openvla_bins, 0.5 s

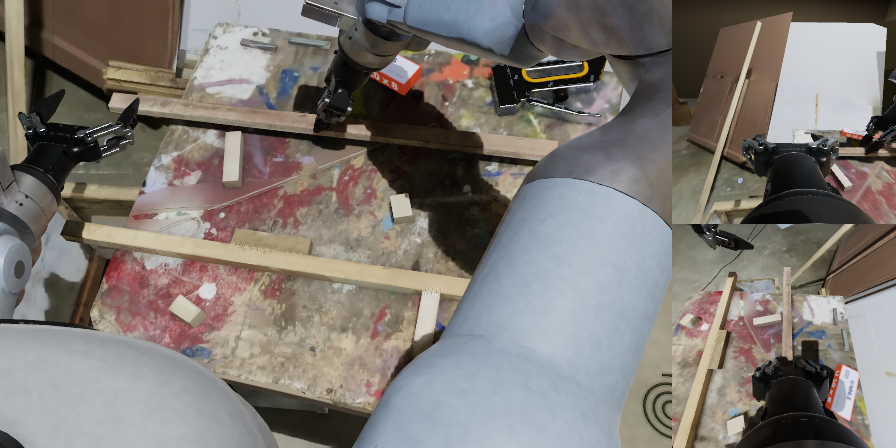R -23 -145 999, -32 36 87, 20 -88 44, 25. L -304 -168 923, 22 -71 67, 97 14 -18, 103. Camera 850, -12 -46 -88

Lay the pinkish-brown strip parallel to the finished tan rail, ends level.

129 134 139 128 128 128 0 128 128 128 128 128 128 255
